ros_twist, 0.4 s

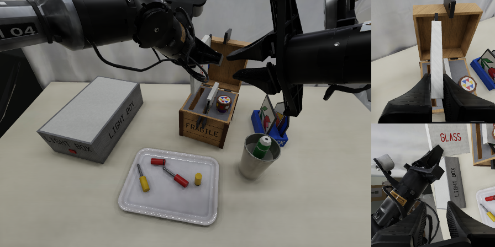R 280 -105 352, 63 64 -43, -21 -39 -89, 25. L 431 -38 284, 70 -33 -63, -45 -89 -3, 12. Camera 20 -22 492, 68 0 -73, 2 -100 1

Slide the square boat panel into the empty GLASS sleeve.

right_twist: {linear: {x: 0.000, y: 0.000, z: 0.000}, angular: {x: -0.01, y: -0.01, z: 0.00}}
right_gripper: {position: 0.026}
left_twist: {linear: {x: 0.002, y: -0.002, z: -0.066}, angular: {x: 0.01, y: 0.05, z: 0.09}}
left_gripper: {position: 0.000}
